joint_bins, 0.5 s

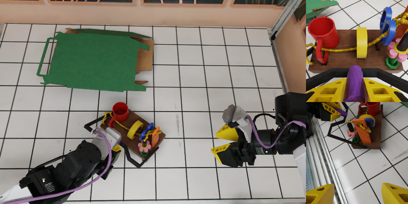R joints -7 65 61 -80 -51 -62, 193 -205 227, 18 76 -63, 86 -43 -29, 50. L joints -53 63 28 -3 -13 -9, 221 70 124, 63 -48 -60, -61 -79 -1, 18. Camera 1 -4 859, 44 -5 -90, -3 -100 5

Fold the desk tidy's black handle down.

128 128 128 128 128 128 136 142 197 237 21 148 129 8
